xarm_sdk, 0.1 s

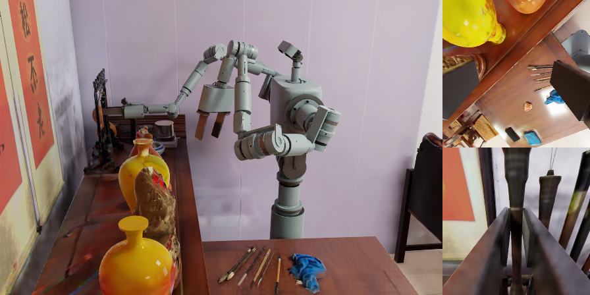R 847 -140 533, 100 2 -1, 2 -100 1, 13. L 417 404 584, 28 1 -96, -66 -73 -20, 88. Camera 521 1836 1059, -10 -93 -34, -99 11 0
right.set_servo_cartesian([846.8, -140.4, 532.9, 134.4, -89.1, 46.5])
right.set_gripper_position(125)
left.set_servo_cartesian([417.2, 404.0, 584.3, -168.4, -11.4, -44.3])
left.set_gripper_position(846)

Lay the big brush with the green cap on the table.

right.set_servo_cartesian([840.7, -140.4, 534.5, 145.8, -89.3, 35.1])
right.set_gripper_position(0)
left.set_servo_cartesian([417.2, 404.1, 584.1, -168.4, -11.4, -44.2])
